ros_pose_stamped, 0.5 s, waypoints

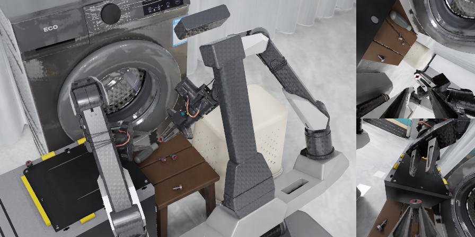R 276 48 466, 22 71 -66, 93 4 36, 4. L 268 114 501, -6 -91 -41, 55 -37 75, 27. Camera -581 575 1467, 61 -42 -67, -56 -83 0
right_pose: {position: {x: 0.2757, y: 0.0476, z: 0.4662}, orientation: {x: -0.579, y: -0.705, z: -0.380, w: 0.154}}
right_gripper: {position: 0.0041}
left_pose: {position: {x: 0.2676, y: 0.1142, z: 0.5011}, orientation: {x: 0.807, y: 0.228, z: -0.180, w: 0.514}}
left_gripper: {position: 0.0274}

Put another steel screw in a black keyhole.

right_pose: {position: {x: 0.2716, y: 0.0517, z: 0.4675}, orientation: {x: -0.576, y: -0.707, z: -0.377, w: 0.163}}
right_gripper: {position: 0.0000}
left_pose: {position: {x: 0.2662, y: 0.1060, z: 0.4950}, orientation: {x: 0.808, y: 0.231, z: -0.185, w: 0.510}}
left_gripper: {position: 0.0276}
